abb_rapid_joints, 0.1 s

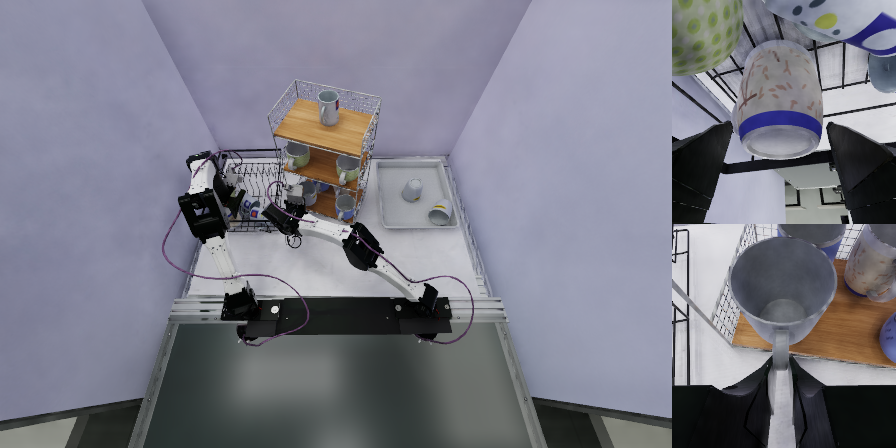R joints 61 152 136 -37 65 48, 408 137 89, 92 -22 -33, -21 -98 5, 12. L joints 19 130 116 -78 2 36, 378 454 99, -4 0 -100, -29 -96 1, 91. Camera -181 -1 956, 50 0 -87, -1 -100 -1
T_ROB_R: MoveAbsJ [61.0,152.4,136.3,-37.3,65.1,47.9], vmax, fine, tool0;
T_ROB_R: g_MoveTo 12.2;
T_ROB_L: MoveAbsJ [18.7,129.9,116.0,-78.3,1.5,35.7], vmax, fine, tool0;
T_ROB_L: g_MoveTo 91.3;

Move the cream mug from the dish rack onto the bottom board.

T_ROB_R: MoveAbsJ [59.8,154.9,139.0,-33.9,60.4,44.9], vmax, fine, tool0;
T_ROB_R: g_MoveTo 0.0;
T_ROB_L: MoveAbsJ [18.3,127.3,112.0,-74.1,1.4,34.8], vmax, fine, tool0;
T_ROB_L: g_MoveTo 91.4;
